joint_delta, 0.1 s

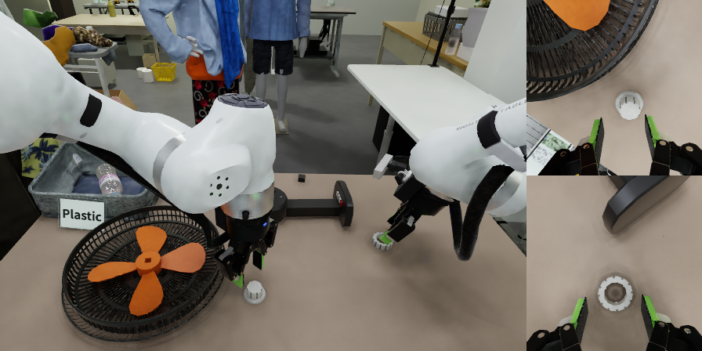R joints 81 -7 -69 -144 23 155 -66, 507 -297 46, 21 31 -93, 85 -53 1, 66. L joints -42 2 -1 -129 0 132 -93, 360 26 71, 0 0 -100, 76 -66 -1, 52. Camera -50 3 570, 83 0 -56, 1 -100 2

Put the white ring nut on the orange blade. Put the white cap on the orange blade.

R500500500500500500500499 L496509498502505510470500
